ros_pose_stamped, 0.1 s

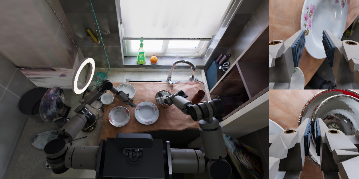R 494 -187 92, 50 6 -86, 33 -93 13, 6. L 430 25 74, -27 -67 -69, -24 -65 72, 25. Camera -86 -21 1238, 50 3 -87, 3 -100 -2
right_pose: {position: {x: 0.4937, y: -0.1865, z: 0.0916}, orientation: {x: 0.948, y: 0.181, z: 0.263, w: 0.016}}
right_gripper: {position: 0.0062}
left_pose: {position: {x: 0.4298, y: 0.0253, z: 0.0739}, orientation: {x: 0.905, y: -0.164, z: -0.078, w: 0.385}}
left_gripper: {position: 0.0250}

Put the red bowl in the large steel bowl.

right_pose: {position: {x: 0.4937, y: -0.1865, z: 0.0916}, orientation: {x: 0.948, y: 0.181, z: 0.263, w: 0.017}}
right_gripper: {position: 0.0000}
left_pose: {position: {x: 0.4301, y: 0.0251, z: 0.0742}, orientation: {x: 0.905, y: -0.164, z: -0.077, w: 0.384}}
left_gripper: {position: 0.0262}
